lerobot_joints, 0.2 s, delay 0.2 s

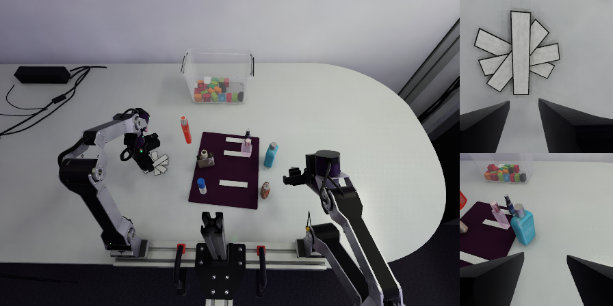R joints 9 36 28 -36 0 0, 225 -256 169, 70 11 -71, 16 -99 0, 50. L joints -1 107 66 -54 -8 47, 296 307 51, -10 13 -99, -76 -65 -1, 34. Camera -135 -35 884, 50 1 -86, 0 -100 -1
{"right_j1.pos": 9.0, "right_j2.pos": 36.3, "right_j3.pos": 27.9, "right_j4.pos": -35.9, "right_j5.pos": -0.3, "right_j6.pos": -0.3, "right_grip.pos": 57, "left_j1.pos": -1.4, "left_j2.pos": 107.5, "left_j3.pos": 65.5, "left_j4.pos": -54.0, "left_j5.pos": -7.8, "left_j6.pos": 47.2, "left_grip.pos": 39}

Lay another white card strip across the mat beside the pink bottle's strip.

{"right_j1.pos": 9.0, "right_j2.pos": 36.3, "right_j3.pos": 27.9, "right_j4.pos": -35.9, "right_j5.pos": -0.3, "right_j6.pos": -0.3, "right_grip.pos": 57, "left_j1.pos": -1.1, "left_j2.pos": 107.8, "left_j3.pos": 65.6, "left_j4.pos": -54.0, "left_j5.pos": -8.1, "left_j6.pos": 46.9, "left_grip.pos": 38}
